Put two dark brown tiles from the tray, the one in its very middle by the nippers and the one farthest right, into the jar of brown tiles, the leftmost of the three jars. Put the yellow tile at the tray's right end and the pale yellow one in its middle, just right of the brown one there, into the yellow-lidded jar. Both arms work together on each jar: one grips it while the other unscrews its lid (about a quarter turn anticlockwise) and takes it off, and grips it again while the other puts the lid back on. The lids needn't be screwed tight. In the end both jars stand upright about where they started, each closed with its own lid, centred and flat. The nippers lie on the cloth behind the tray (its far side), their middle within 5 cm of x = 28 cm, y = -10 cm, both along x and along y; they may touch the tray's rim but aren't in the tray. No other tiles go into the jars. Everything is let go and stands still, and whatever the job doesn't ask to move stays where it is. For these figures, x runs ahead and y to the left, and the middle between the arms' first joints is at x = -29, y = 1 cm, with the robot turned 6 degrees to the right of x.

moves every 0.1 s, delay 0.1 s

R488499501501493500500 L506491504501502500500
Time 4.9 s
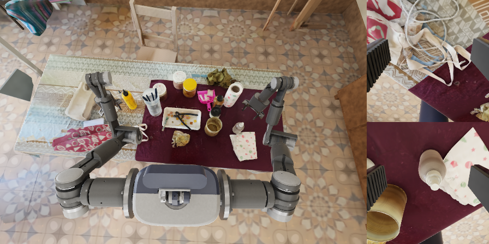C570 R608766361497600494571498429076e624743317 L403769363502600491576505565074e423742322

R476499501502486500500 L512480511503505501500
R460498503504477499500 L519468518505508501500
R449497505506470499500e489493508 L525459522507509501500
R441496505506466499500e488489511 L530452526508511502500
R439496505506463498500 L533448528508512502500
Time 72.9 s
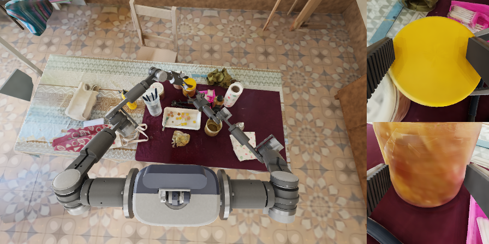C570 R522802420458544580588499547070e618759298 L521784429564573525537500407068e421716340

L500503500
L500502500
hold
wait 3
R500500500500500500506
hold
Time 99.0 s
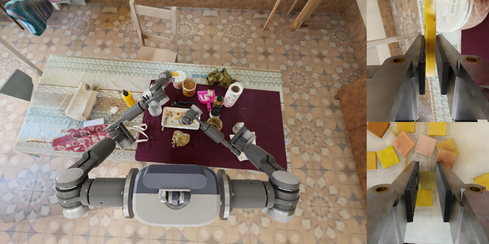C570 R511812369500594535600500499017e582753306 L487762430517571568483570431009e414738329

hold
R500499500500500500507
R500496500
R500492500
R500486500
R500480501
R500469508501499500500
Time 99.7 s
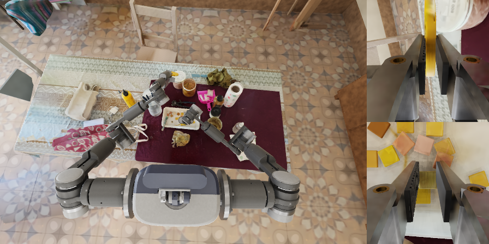C570 R512808368501594534600499499017e582752308 L487762430517571568483570431009e414738329

R501460515501497500500
R504461534503492501500e510475528
R507466551504488501500e517472531
R513468559504488500500
R512468558504489501500
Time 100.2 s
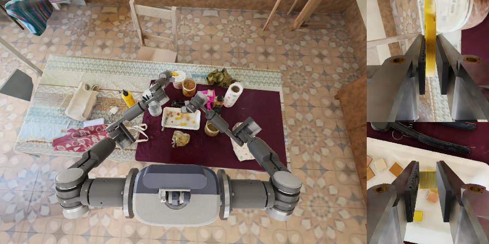C570 R513791383494593537599500515017e585742319 L487762430517571568483570431009e414738329

R512468557504489501500
R512469557504489501500
R511472556504488501500
R510475556504488500500
R505497547502493500500
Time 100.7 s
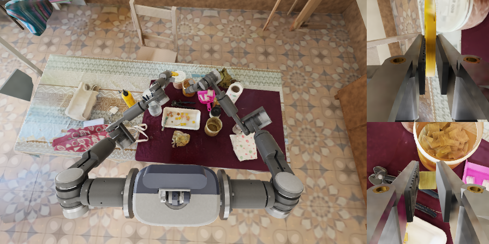C570 R517777410484590540593500537017e591729329 L487762430517571568483570431009e414738329

R500517537501497501500
R496530524
R493536514
R493529508
R495521504
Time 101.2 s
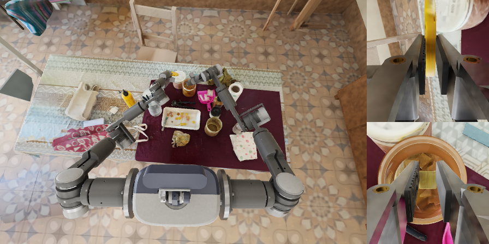C570 R518786429481589542590499543017e586723332 L487762430517571568483570431009e414738329

R497510502
R499502499
hold
hold
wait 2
R500500500500500500514
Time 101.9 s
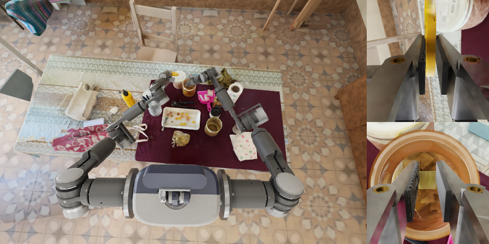C570 R517790430481589542590499543017e584723332 L487762430517571568483570431009e414738329

R500500500500500500511
R500500500500500499507
hold
hold
hold
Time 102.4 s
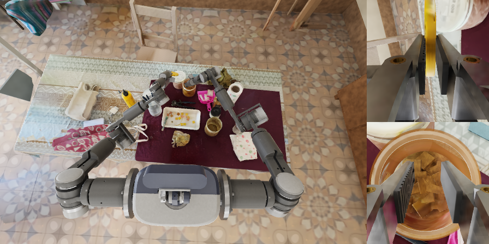C570 R517790430481589541590499543027e584723332 L487762430517571568483570431009e414738329

R502490496
R504480492
R507468487
R510460480
R512476465500501500500
R513496451498502499500
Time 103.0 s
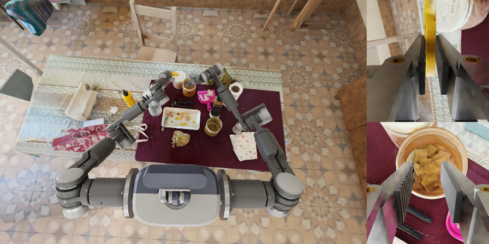C570 R519776421481589541590500543027e590725331 L487762430517571568483570431009e414738329

R513513444497502498500
R511520444498502498500
R510525443497502498500
R510525443497502499500
R510523443497502499500
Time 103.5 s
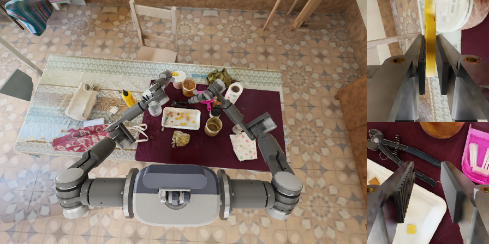C570 R524782394484592537592500539027e600737324 L487762430517571568483570431009e414738329

R510524443497502498500
R508521450498502498500
R507518457498502499500
R505513470
R503509479499500500500
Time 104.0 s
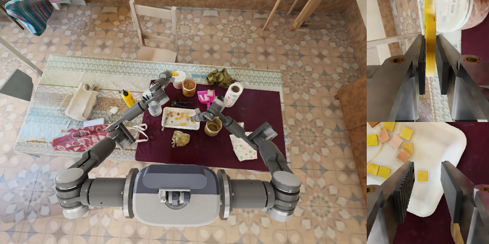C570 R528793366488593534594500534027e607749313 L487762430517571568483570431009e414738329

R502504490e505499501
R501502498e503496504
hold
hold
hold
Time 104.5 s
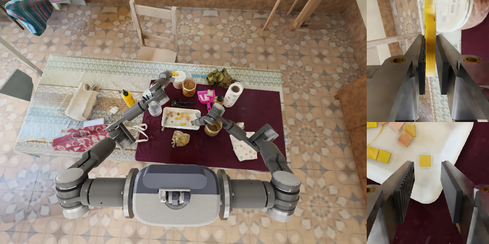C570 R529795361488594533594500534027e609750311 L487762430517571568483570431009e414738329

R498509505500501499500
R495518509
R494526511
R492530512
R495524507e499500500
R498518502499501500500e501498502
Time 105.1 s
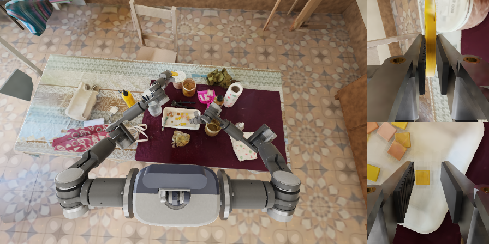C570 R527806367489594533594499533027e608751310 L487762430517571568483570431009e414738329

R500515501
R500512501
R500507499
R501502499
hold
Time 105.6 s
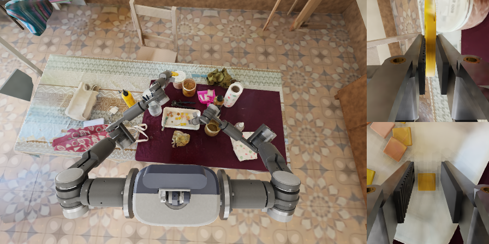C570 R526811368489594533595500532027e608752310 L487762430517571568483570431009e414738329

hold
R500494500
R499488500
R500491498
R500497495
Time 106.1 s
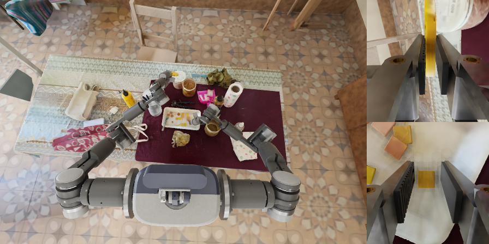C570 R526810367490594532594499533027e608751310 L487762430517571568483570431009e414738329

R501504497
R500508499e504498502
R500508499e503497503
R502507500
R501504501
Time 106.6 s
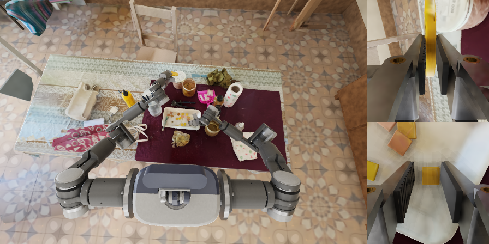C570 R526811366489594533594500533027e609751310 L487762430517571568483570431009e414738329

hold
hold
hold
R500500500500500500486
R500500500500500500486
R501500500499500500491
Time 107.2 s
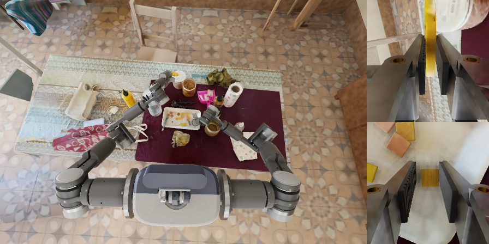C570 R526812366489594533594500533020e609751311 L487762430517571568483570431009e414738329

hold
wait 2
R500500500500500500507
R500496500
R500492500
R499485500
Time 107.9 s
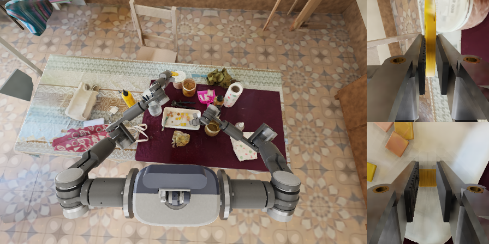C570 R526811366489594532595500533017e609750311 L487762430517571568483570431009e414738329

R499479501
R498468509501499500500
R497460517
R494461537503498502500e495474525
R492466553505497502500e495472525
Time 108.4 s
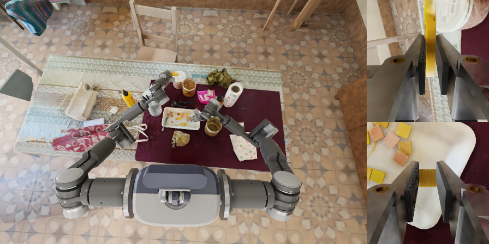C570 R526798370489594532594499534017e607744317 L487762430517571568483570431009e414738329

R495468559504497501500
R493468558503497502500
R494468558504498502500
R493469557504498502500
R492472556504497502500
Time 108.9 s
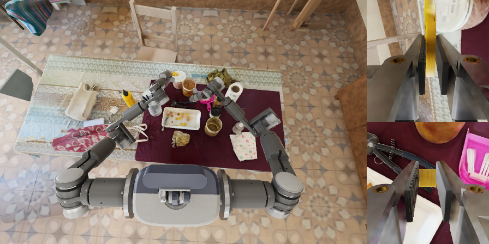C570 R524782401485591538592499540017e603730328 L487762430517571568483570431009e414738329

R492474556504497502500
R491495546
R490515536
R490529524
R491536515
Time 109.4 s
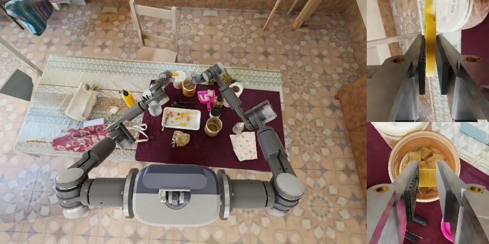C570 R520780426481589542590499543017e593720334 L487762430517571568483570431009e414738329

R493530508e483506495
R494521505
R495510501
R498502499
hold
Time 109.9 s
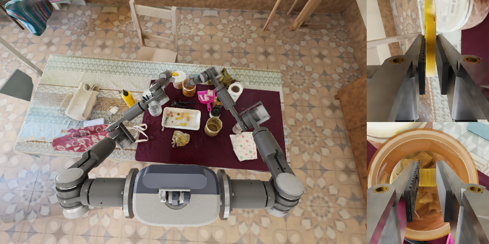C570 R518790430481589541590499543017e586721333 L487762430517571568483570431009e414738329

hold
R499500500500499500514
R499500500500499500511
R499500500500500500507
hold
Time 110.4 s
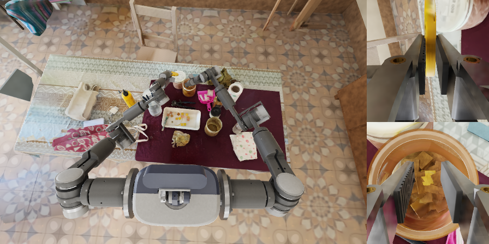C570 R518790430481589541590499544027e586721333 L487762430517571568483570431009e414738329

hold
hold
R502490496
R504480492
R507469488
R510462484
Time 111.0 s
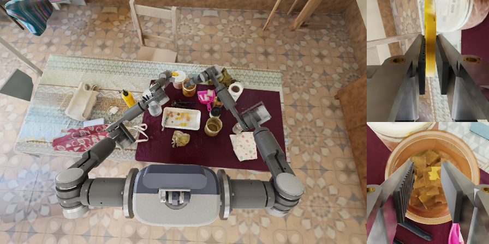C570 R517785427481589541590500544027e589723332 L487762430517571568483570431009e414738329

R512472483509499504500
R513484482516498508500
R517502477519498509500
R517510478522499510500
R517517475521498511500
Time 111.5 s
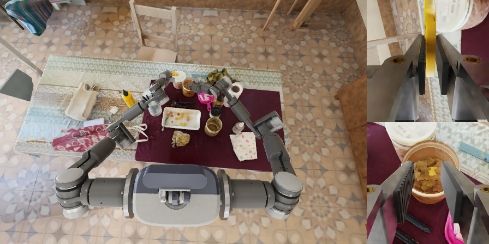C570 R521772418469572562589500545027e611736323 L487762430517571568483570431009e414738329

R517520474521498511500
R515532479516499508500
R511543483511499505500
R504545496504500502500
R497546505
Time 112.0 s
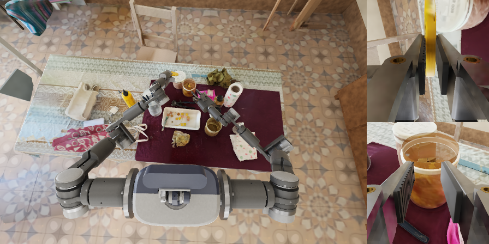C570 R527785410457543580588499548027e630756297 L487762430517571568483570431009e414738329

R495529510
R493517508
R496507505
R499502501
hold
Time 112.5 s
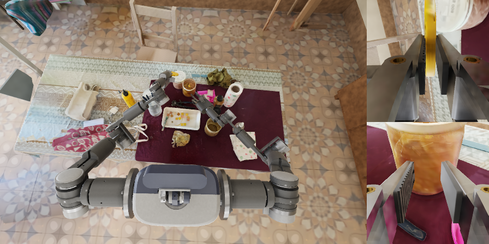C570 R526796413458544579588500547027e626759295 L487762430517571568483570431009e414738328

hold
R499500500501500500540 L513502497504502498500
R499500500501500500540 L526503494508504497500
R500501499500500500535 L542508486512507496500
R500500500500500500516 L554510483516510495500
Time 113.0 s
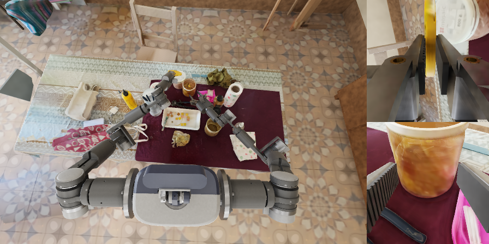C570 R525796414458543580588499547063e625759295 L495761430523563574483578439009e415743324

R496506507500501500506 L550524481519508494500
R491513514 L541535483522505492500
R490513514 L526539485515504495500e509540449
R492510512 L513535488509502498500e512527459
R493506511 L505518495504500498500
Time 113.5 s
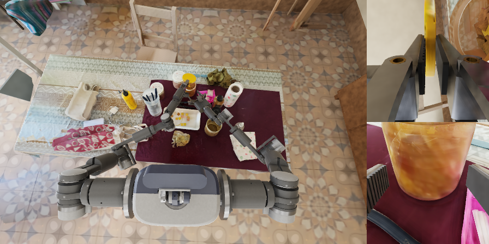C570 R523801418458544580589499546073e620759296 L516772423538530588488595472009e416761305

R494503510 L501509497
R496501505
R498499501
R500500500
hold
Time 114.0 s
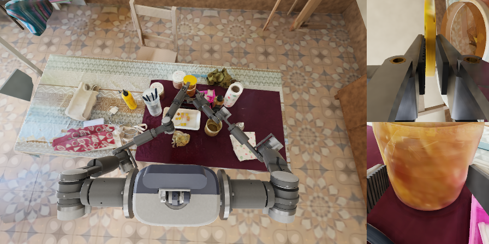C570 R521802421459544580589499546073e617759299 L517775422538528588489596474009e417763301

hold
R499500500500500500496 L499505499
L499510498
L499513499
L499514500
L499511500
L499509499
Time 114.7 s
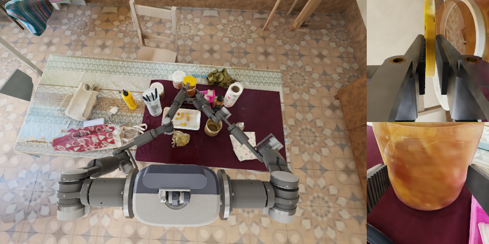C570 R521802421459544580589499546072e617759299 L517779422538528588488596475009e417764299

L499505497
L498503495
L497503494
L498501495e501504492
L499501498e503503494
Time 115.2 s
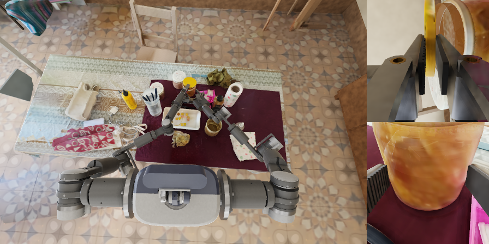C570 R521802421459544580589499546072e617759299 L516780420538528588489596475009e417765298

L501501501
L500501501
hold
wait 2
L501500501500500499508
L501500501499500500508
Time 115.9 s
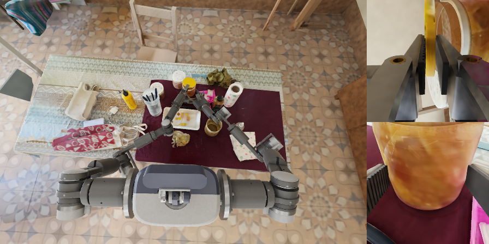C570 R521802421459544580589499546072e617759299 L516781420538528588489596475009e417766296

L499500499499500500507
L499498496
L498499495
L499499495
L498500495
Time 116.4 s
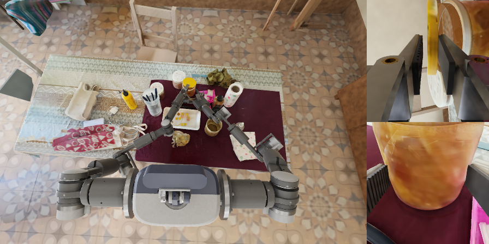C570 R521802421459544580589499546072e617759299 L516780419538528588490596474015e417766296

L498500495
L498500495
L498501495
L497500494
L497499493
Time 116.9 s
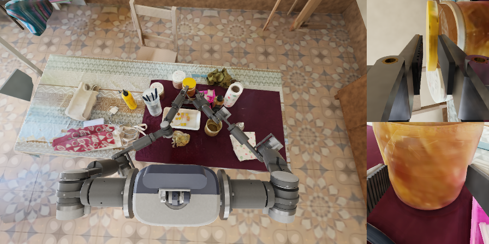C570 R521802421459544580589499546072e617759299 L514779416538528588490596474015e416767294

L496497490e499506488
L495494488e499506487
L497494489
L497493493
L499496496
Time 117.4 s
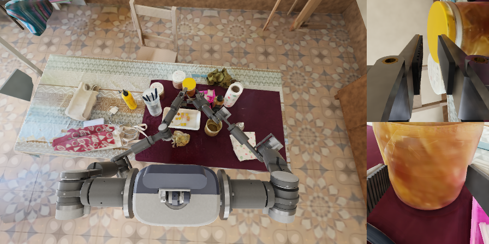C570 R521802421459544580589499546072e617759299 L512777411538528588490596474015e414769290

hold
hold
hold
hold
R504494494500500500504 L497491494
R507488488 L494482488
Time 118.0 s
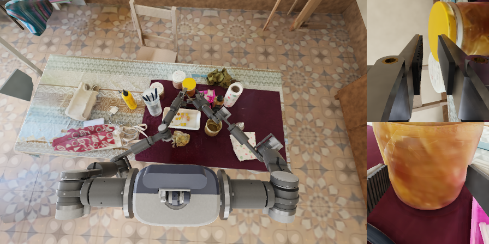C570 R520801421459543580589499547072e618759298 L512775410538528588490596474015e414770289

R510477482 L493473482
R514473476 L492468478e499505488
R513470479 L494474482e503505487
R511470484 L496483487
R507477489 L498491493
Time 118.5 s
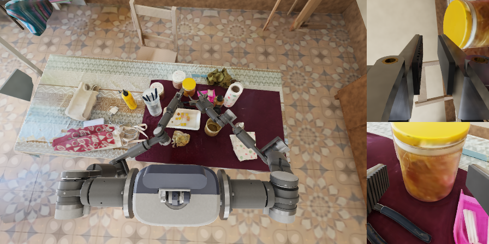C570 R525788411458543580588499547072e626758295 L507763402538528588489596474015e412771286

R505484493 L500497498
R503493497 Le505502494
R501498500 Le505502495
hold
hold
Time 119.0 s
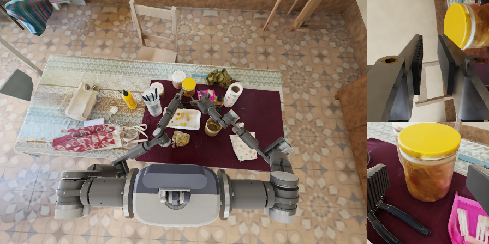C570 R527783408458543580588499547072e629757294 L507762400538529588489596474015e413772284

hold
hold
hold
hold
hold
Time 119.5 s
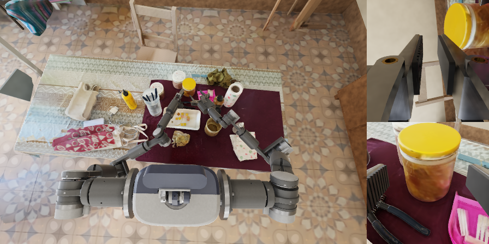C570 R527783408458543580588499547072e629757294 L507762400538529588489596474015e413772284

hold
hold
hold
hold
hold
